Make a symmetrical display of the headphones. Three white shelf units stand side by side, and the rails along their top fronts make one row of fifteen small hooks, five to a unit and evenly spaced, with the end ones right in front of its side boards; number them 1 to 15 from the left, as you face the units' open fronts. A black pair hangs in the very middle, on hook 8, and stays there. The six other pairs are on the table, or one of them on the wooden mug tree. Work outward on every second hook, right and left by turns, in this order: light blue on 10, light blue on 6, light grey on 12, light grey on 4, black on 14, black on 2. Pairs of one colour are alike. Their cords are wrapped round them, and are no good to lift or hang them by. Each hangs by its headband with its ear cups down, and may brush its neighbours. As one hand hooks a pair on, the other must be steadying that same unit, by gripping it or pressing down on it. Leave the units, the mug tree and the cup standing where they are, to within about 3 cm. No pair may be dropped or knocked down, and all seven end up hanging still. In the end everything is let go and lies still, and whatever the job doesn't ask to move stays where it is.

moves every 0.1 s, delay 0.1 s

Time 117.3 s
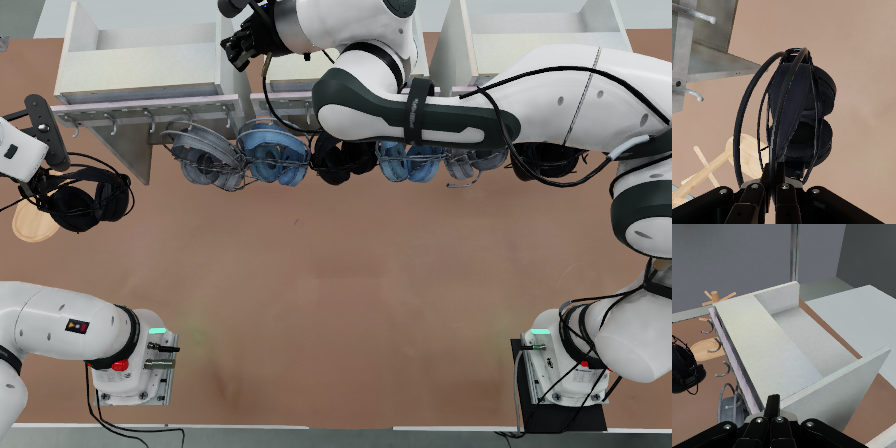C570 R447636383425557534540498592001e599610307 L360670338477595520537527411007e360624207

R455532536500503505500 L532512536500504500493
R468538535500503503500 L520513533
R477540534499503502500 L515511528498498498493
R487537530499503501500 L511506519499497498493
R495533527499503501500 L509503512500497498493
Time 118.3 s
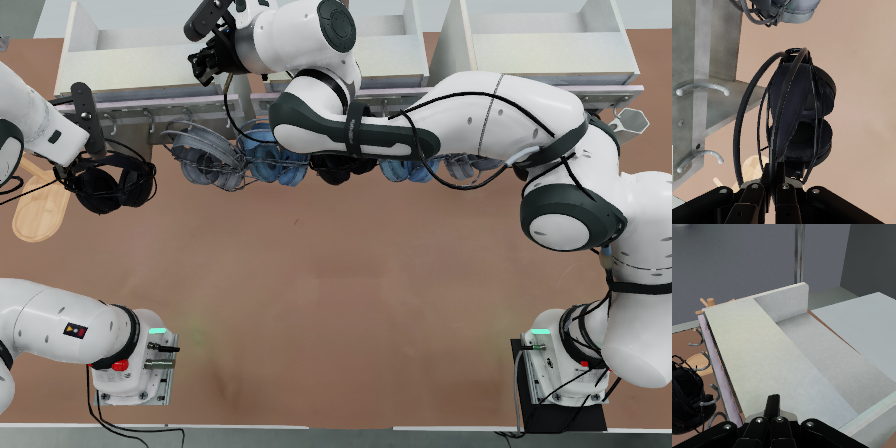C570 R429651389422553534540500592001e583629314 L370673349477595521529528408007e359614216

R505522519 L503503502
R506523519 L500503502
R506524519 L498503501
R506525518 L498502500
R507525518
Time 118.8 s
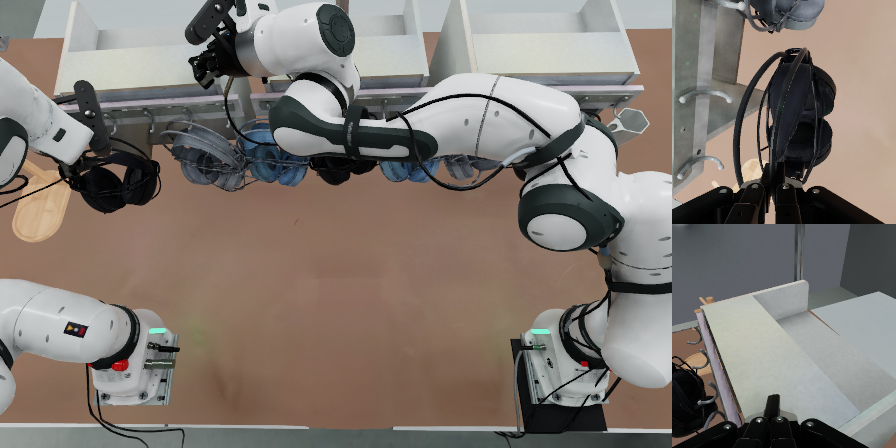C570 R429653389422553534540500592001e582629315 L371673350478595521531528409007e360613217

R507525518
R507526518
R507523518
R507521518 Le494502500
R507518518 Le494502500
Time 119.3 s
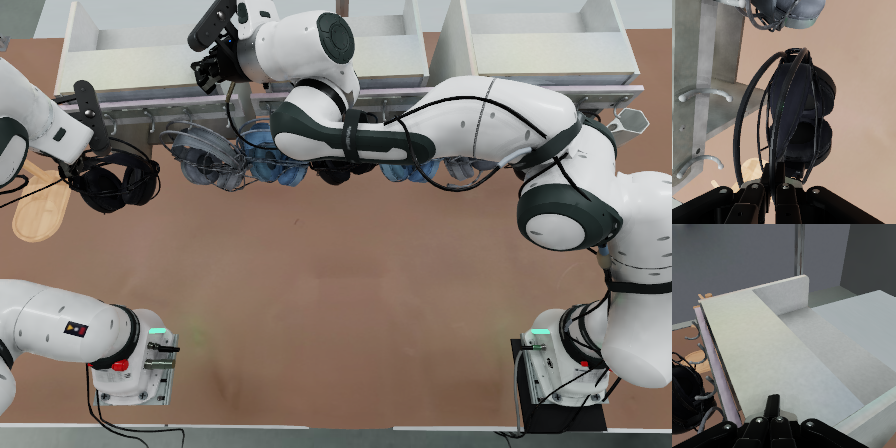C570 R429656389422553534540500592001e582629315 L371673350477595521531528409007e361613217

R507517518
R507516518
R507516518
R506515517
R505515514
